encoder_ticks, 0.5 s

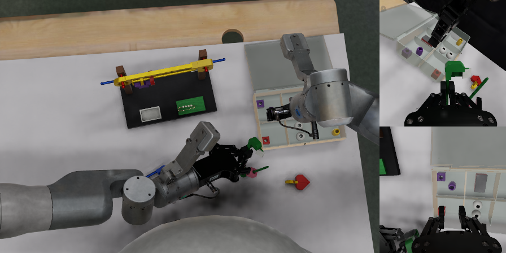R joints 46 57 -73 -109 133 39 -62, 346 -194 102, 11 14 -98, 5 -99 -14, 24. L joints -46 32 112 -99 -71 -15 13, 277 -117 91, 34 -86 -39, -79 -49 37, 5. Camera 133 11 1190, 19 -2 -98, -8 -100 0
2573,2694,1217,809,3561,2491,1346,24,1521,2409,3319,918,1245,1881,2199,5

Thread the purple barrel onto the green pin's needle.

2580,2659,1209,854,3549,2505,1340,23,1521,2409,3319,918,1245,1881,2199,0
